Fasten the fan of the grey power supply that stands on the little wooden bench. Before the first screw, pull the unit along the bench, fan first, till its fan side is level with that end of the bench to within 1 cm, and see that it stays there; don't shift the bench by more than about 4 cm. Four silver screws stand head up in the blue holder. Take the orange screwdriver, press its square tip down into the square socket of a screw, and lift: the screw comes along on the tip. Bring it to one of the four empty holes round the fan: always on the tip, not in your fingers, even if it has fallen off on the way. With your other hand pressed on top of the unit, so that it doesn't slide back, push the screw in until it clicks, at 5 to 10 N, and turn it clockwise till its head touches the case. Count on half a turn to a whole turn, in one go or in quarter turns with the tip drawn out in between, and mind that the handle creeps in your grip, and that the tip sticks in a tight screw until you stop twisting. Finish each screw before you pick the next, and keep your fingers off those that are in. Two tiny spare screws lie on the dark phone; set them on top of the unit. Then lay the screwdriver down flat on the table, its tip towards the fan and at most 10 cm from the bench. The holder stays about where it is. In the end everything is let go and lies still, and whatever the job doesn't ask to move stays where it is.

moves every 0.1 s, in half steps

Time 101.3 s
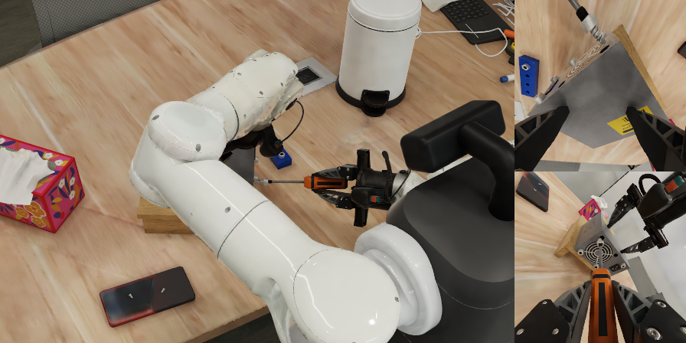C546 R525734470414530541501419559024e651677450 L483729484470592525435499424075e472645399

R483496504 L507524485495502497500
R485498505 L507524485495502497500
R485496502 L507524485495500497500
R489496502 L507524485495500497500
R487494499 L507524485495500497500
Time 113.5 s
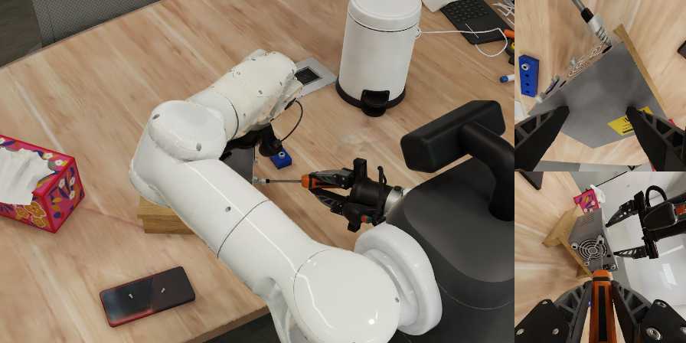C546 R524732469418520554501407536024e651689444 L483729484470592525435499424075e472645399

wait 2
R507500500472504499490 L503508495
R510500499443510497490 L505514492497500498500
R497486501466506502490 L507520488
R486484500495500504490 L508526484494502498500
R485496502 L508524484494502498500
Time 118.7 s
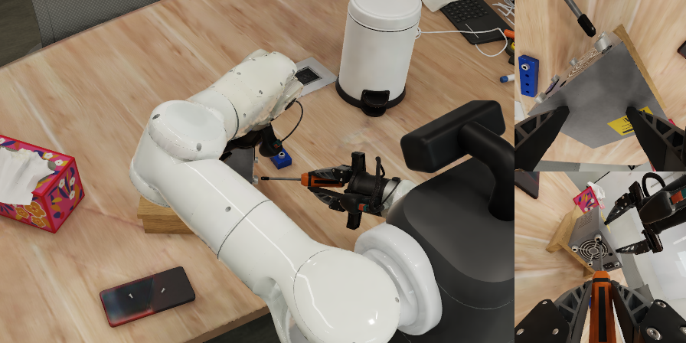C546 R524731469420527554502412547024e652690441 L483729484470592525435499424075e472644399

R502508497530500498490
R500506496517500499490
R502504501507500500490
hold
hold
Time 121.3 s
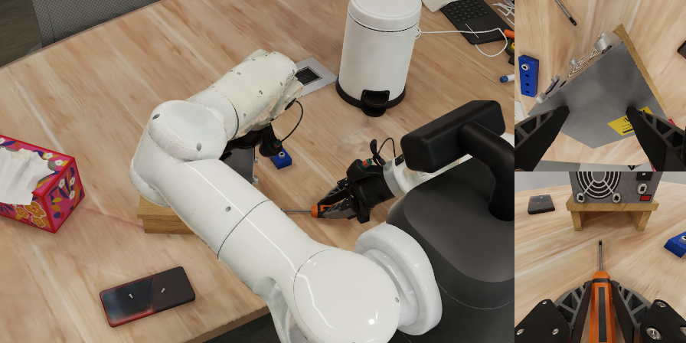C546 R532764477419559502503501600024e649692444 L483729484470592525435499424075e472644399

R498498499499500502513
R501500498500500500510
hold
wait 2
R500502500501500506500
R502502501501500510500
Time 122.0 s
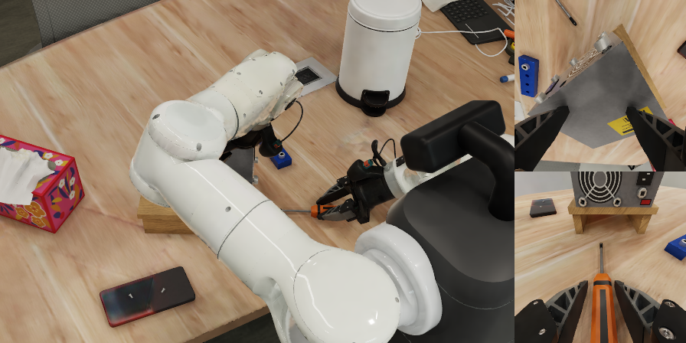C546 R531764477417556502503501600035e649692443 L483729484470592525435499424075e472644399

R504508500500500514500
R503508499503500518500
R506510499501502513500
R504510500499502509500
hold
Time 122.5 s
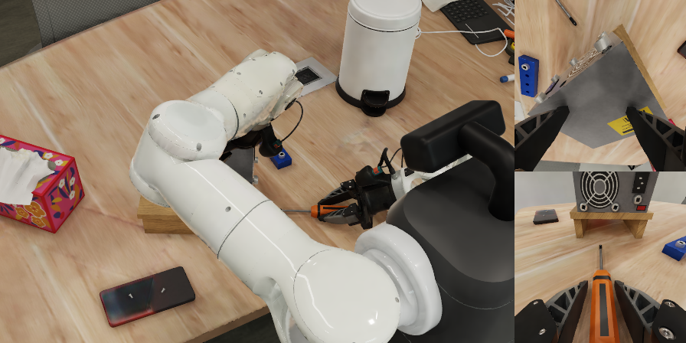C546 R532765477411546503504500600035e649694441 L483729484470592525435499424075e472644399

hold
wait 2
R500502500
R500506500
R500504500500500500465
R501502498500500500465
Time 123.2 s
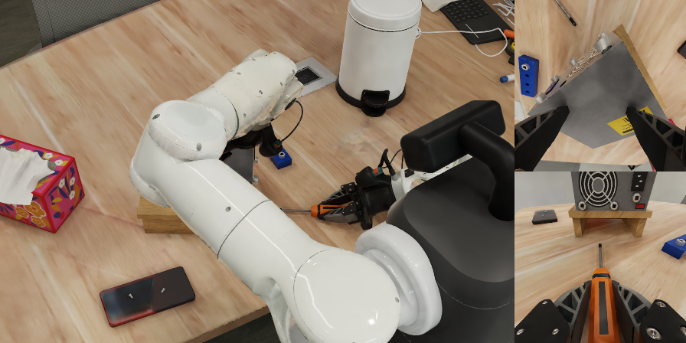C546 R532766477411545503504500600024e649695441 L483729484470592525435499424075e472644399

R501502498500500500477
R501502498501500498477
R500502500501500498477
R500484500
R501466498
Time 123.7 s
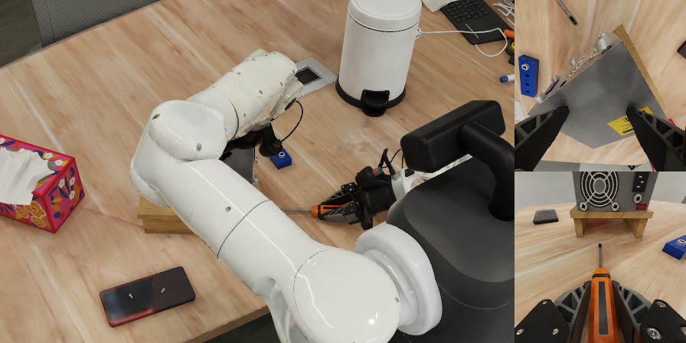C546 R532764477411546503504500600024e650693441 L483729484470592525435499424075e472644399

R498438496526500500490
R497420493549498500490
R494422480564496500490
R493434477575498498490
R493442470575498498490
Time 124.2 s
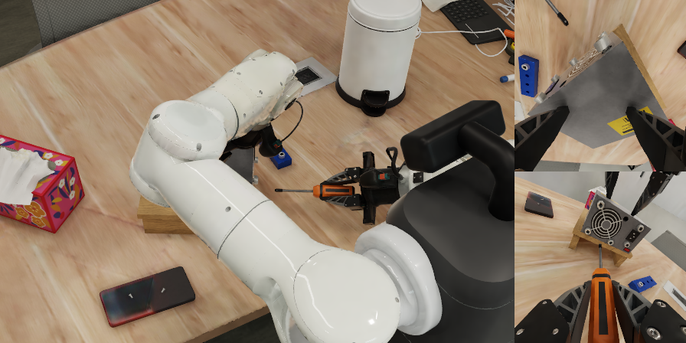C546 R531747476412539527503448585024e656684440 L483729484470592525435499424075e472644399

R495442471575498498490
R495446473572498498490
R495448473567498500490
R486462481552500500490
R474470486540500500490e488538485
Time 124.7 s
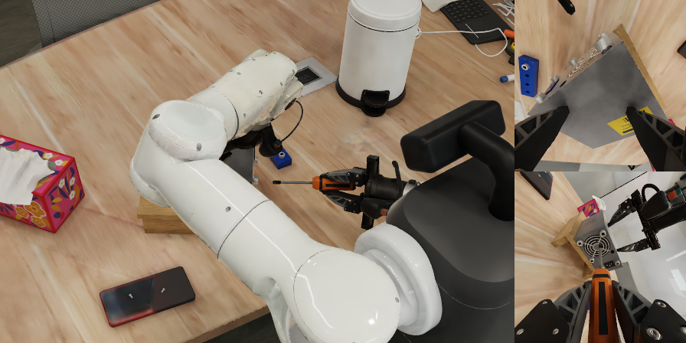C546 R529734471412519544501408540024e657685438 L483729484470592525435499424075e472644399

R471482493521500501490
R474494500
R485496505
R495492504
R501496503
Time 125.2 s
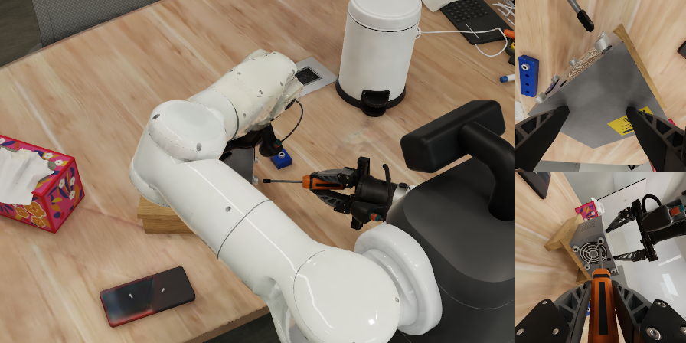C546 R525733470412516545501407536024e655691437 L483729484470592525435499424075e472644399

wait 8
R494496498507500500490 L503508495
R488494497514500500490 L503516492497500498500
R487500494507500500490 L505520489
R492504497 L507526485494502498500
R493504500 L507526485494502498500
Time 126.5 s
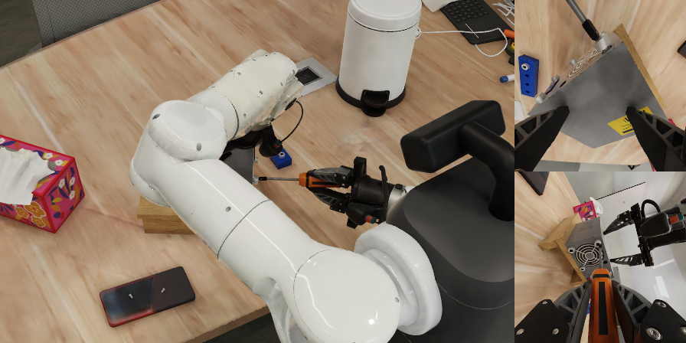C546 R523732470412513546501404529024e653693437 L483729484470592525435499424075e472644399

R493504500 L507524485
R492504497 L507524485
R490504496 L507524485
R492502497 L507524485
L507524485
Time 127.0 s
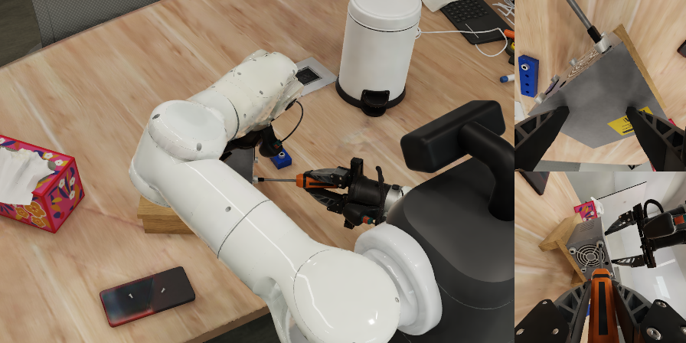C546 R522732470412514546501404530024e652694437 L483729484470592525435499424075e472644399

L507524485
L507524485
L507524485
L507524485
L507524485
L507524485
L507524485
L506524487
L507524485
L507524485
L506524487
R494500498 L506524487
R491502499 L507524485
R492500497490500501490 L507524485
R495500497483500501490 L507524485
R497500498463498503490 L507524485
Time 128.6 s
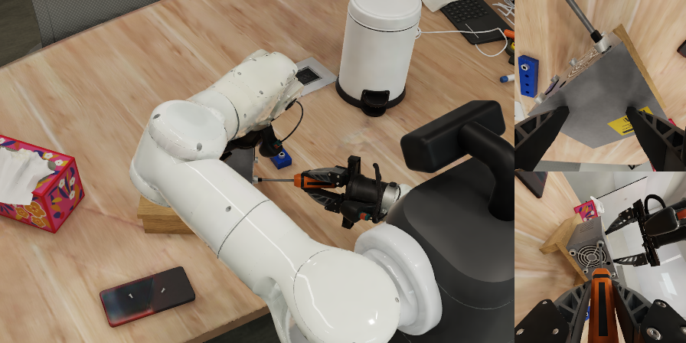C546 R521733470413518545501408540024e652694437 L483729484470592525435499424075e472645399

R498500496447498502490 L507524485
R499496497441500503490 L507524485
R498496499438500504490 L507524485
R498494499438498504490 L507524485
R498494499438498504490 L507524485
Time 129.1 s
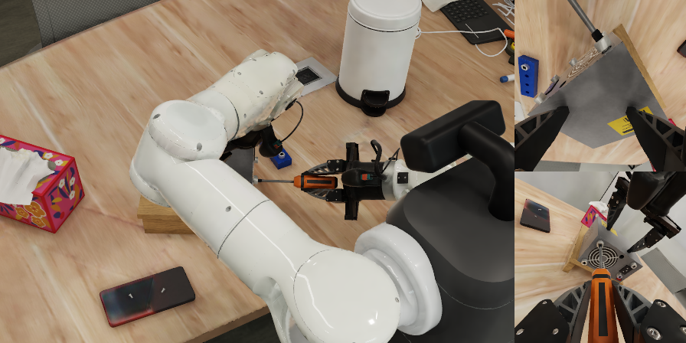C546 R521734470412538528503445584024e654689439 L483729484470592525435499424075e472645399

R497494501438500504490 L507524485
R497496501438500504490 L507524485
R498496503437500503490 L507524485
R498496503437500503490 L507524485
R498496503438500504490 L507524485
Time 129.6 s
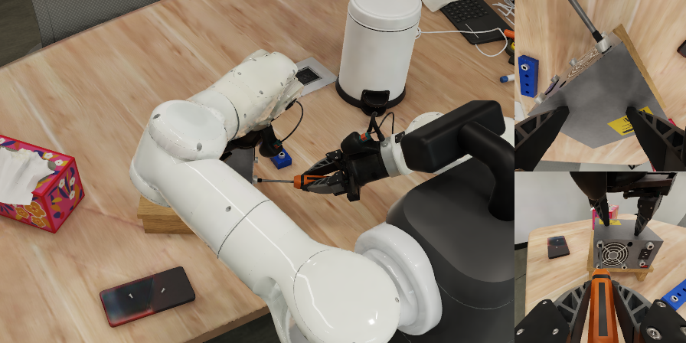C546 R521733469411546502503502600024e652689441 L483729484470592525435499424075e472645399

R498496503438500504490e479530499 L507524485
R498496503448502503490e479530499 L507524485
R497496505457502504490 L507524485
R498498503470500502490 L507524485
R498498503480500502490 L507524485
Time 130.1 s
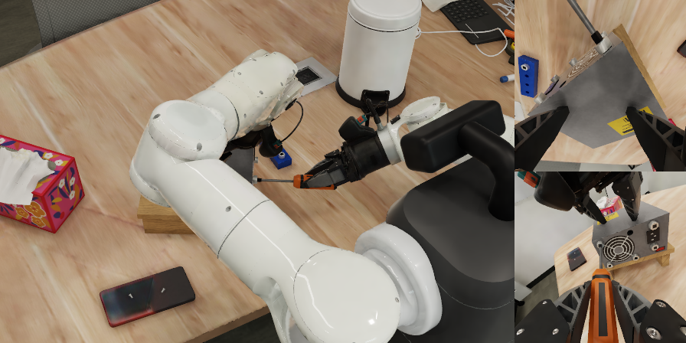C546 R520733468411542484503540591024e649694442 L483729484470592525435499424075e472645399

R498498503502502501490 L507524485
R498498503519502500490 L507524485
R503498502513500501490 L507524485
R509498501 L507524485
R518498502 L507524485
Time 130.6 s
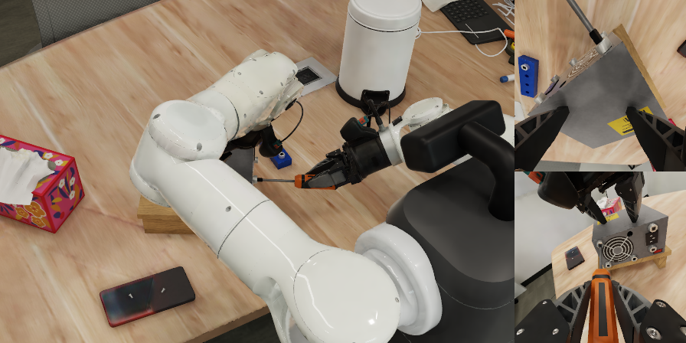C546 R522733469411543487503534594024e650693441 L483729484470592525435499424075e472645399

R523498501 L507524485
R514498500512500500490 L507524485
R505500496519500500490 L507524485
R500500496540500500490 L504518490497500498500
R499502497560500498490 L502512494
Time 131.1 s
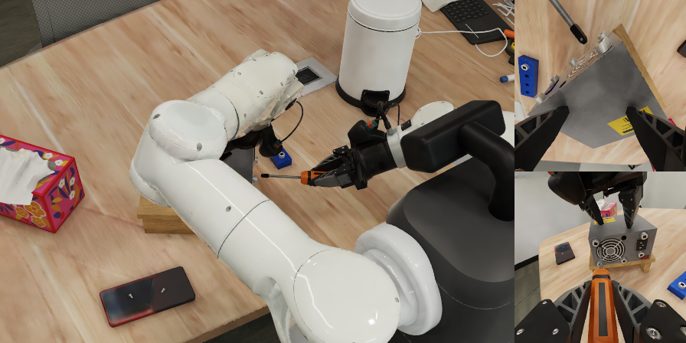C546 R524733471411545500505509599024e654689440 L483729484470592524435499424075e472645399

R500500488575498498490 L499506497498500499500
R500500486585496497490 L499500502500500500500
R499502483588496496490
R498502485587498498490
R497506482578498497490
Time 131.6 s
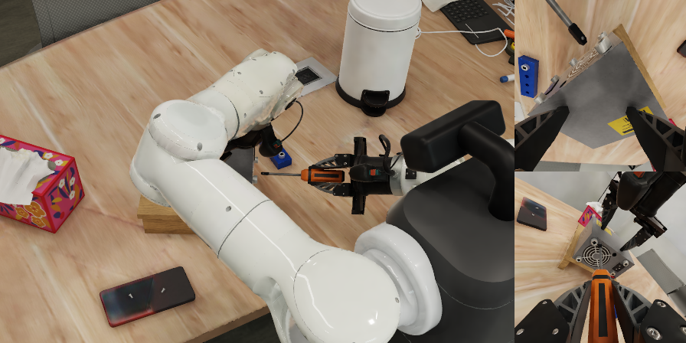C546 R524731472412533534503432573024e657687437 L483729484470592524435499424075e472644399

R497510482570498497490
R499510487556500498490
R501514491543500496490
R500508496530500498490
R501510498517500499490
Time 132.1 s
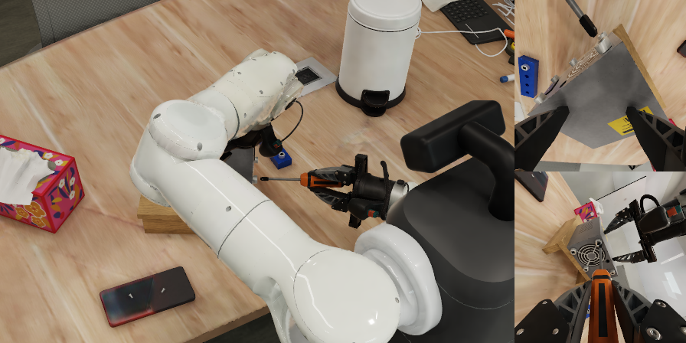C546 R524732470412516545502407537024e655692435 L483729484470592524435499424075e472644399

R499506497507500500490
R499506497
hold
hold
R497504498 L500508496
R494504498 L503516492497500498500
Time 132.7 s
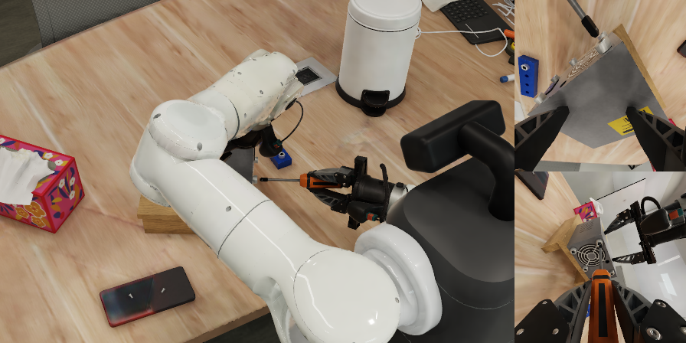C546 R523732470412516546502406535024e654693435 L483729484470592524435499424075e472644399

R493504500 L505520489
R493502500 L507526485494502498500
R493500500 L507526485494502498500
R493500500 L507524485
R493502500 L506524487
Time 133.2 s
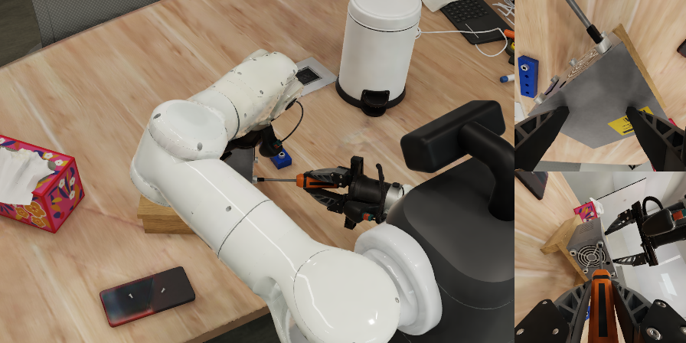C546 R522732470412516546502406535024e653695435 L483729484470592524435499424075e472645399

R493502500 L506524487
R496500500 L506524487
L506524487
L506524487
L506524487
L506524487
L506524487
L506524487
L506524487
L506524487
L506524487
L506524487
L506524487
L506524487
R496502500 L506524487
R493502500 L506524487
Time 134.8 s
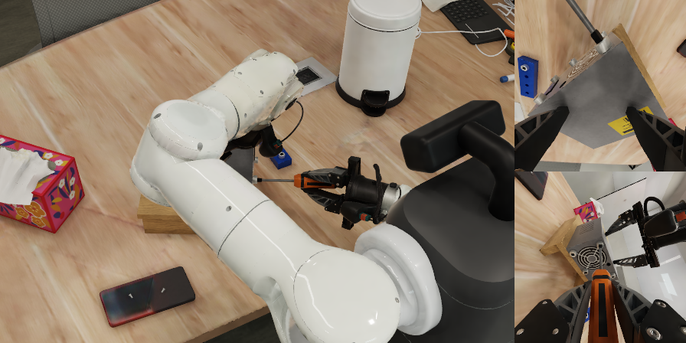C546 R520733470412516546502406535024e653696435 L483729484470592524435498424075e473645399

R494502501491500499490 L506524487
R499502502483500501490 L506524487
R500500500464500501490 L506524487
R500498500450500501490 L506524487
R500496500445500501490 L506524487
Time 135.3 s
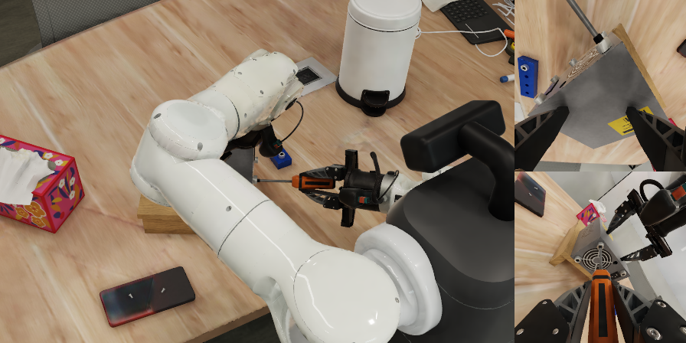C546 R520733470412529539502422563024e653694436 L483729484470592524435498424075e473645399

R502498501441500500490 L506524487
R502498501440498502490 L506524487
R502498501440498502490 L506524487
R501498503440500502490 L506524487
R501498503440500502490 L506524487
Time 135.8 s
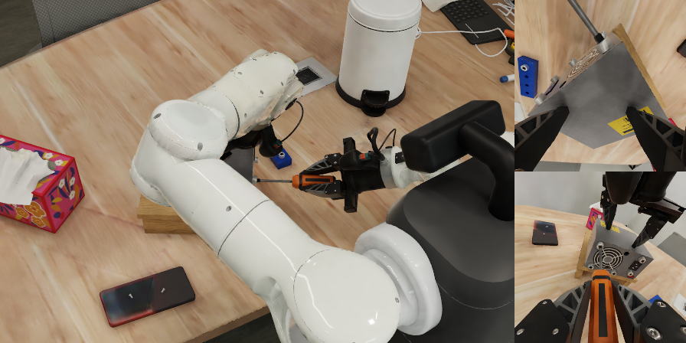C546 R520733469412544517503469595024e653692438 L483729484470592524435498424075e473645399

R501498503438500501490 L506524487
R501498503438500501490 L506524487
R499498502440500502490 L506524487
R499500502441500500490e476528501 L506524487
R499500502450500501490 L506524487
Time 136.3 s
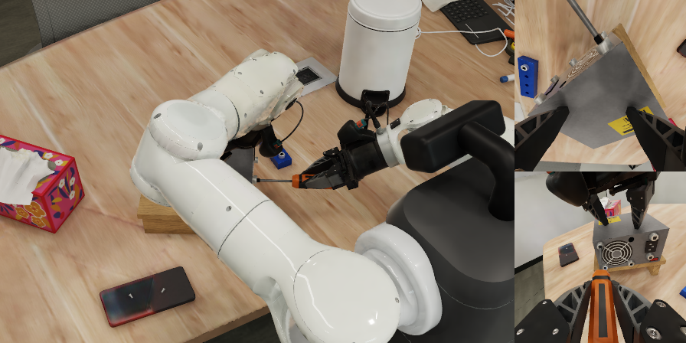C546 R520733469411545491503524597024e649696440 L483729484470592524435498424075e473645399

R499500502458500502490 L506524487
R501500503471500501490 L506524487
R499500502481500500490 L506524487
R500500500500500500490 L506524487
R502500501517502499490 L506524487
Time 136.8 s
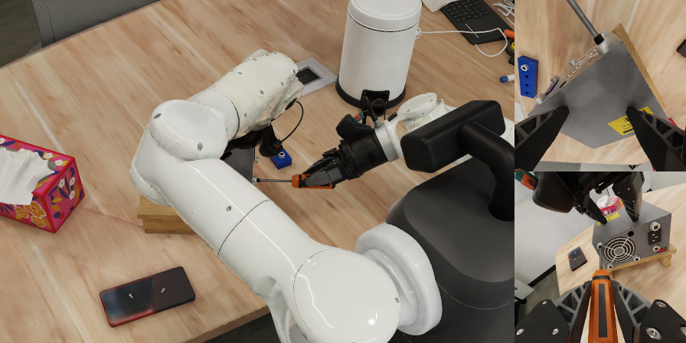C546 R519733469411544485503538593024e647698440 L483729484470592524435498424075e473645399

R506500499514502500490 L506524487
R510500499 L506524487
R519500500 L506524487
R526500500 L506524487
R523500501 L504518490497500498500
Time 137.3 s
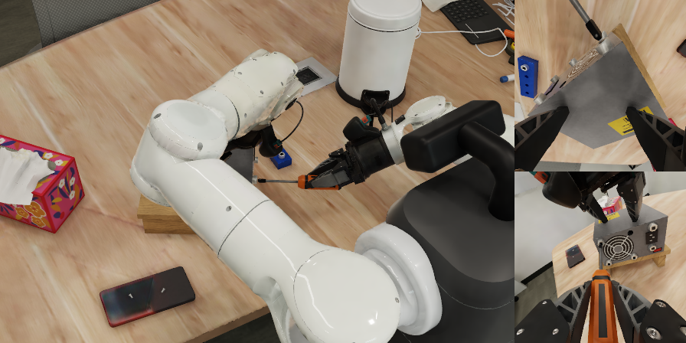C546 R523733468411544487503534594024e650695439 L483729484470592524435498424075e473645399

R519500503497500501490 L502512494
R518500502 L499506497500500500500
R518502505497502501490 L499500502
R511502505
R505500503
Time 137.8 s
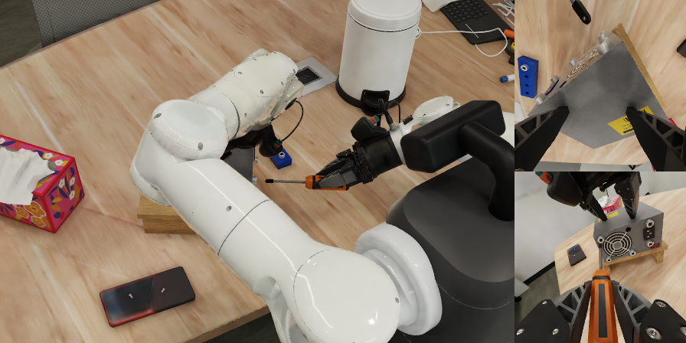C546 R526733468411544486503535594024e653692438 L483729484470592524435498424075e472644399

hold
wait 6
R517496503501498498490 L497490498
R533492504 L495476497
R536496540520482491490 L470476484
R535504572536464485490 L445478475
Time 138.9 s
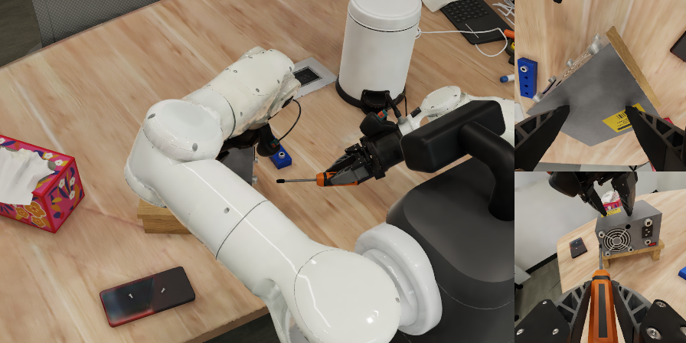C546 R533733472415549480493527596024e653688441 L481727481471593523434498425075e471643397

R516502605544460483490 L448486477
R496504607545458481490 L463488484
R482496600544456483490 L480492494
R480492596546458484490 L487492501
R475486584547458482490 L495492504
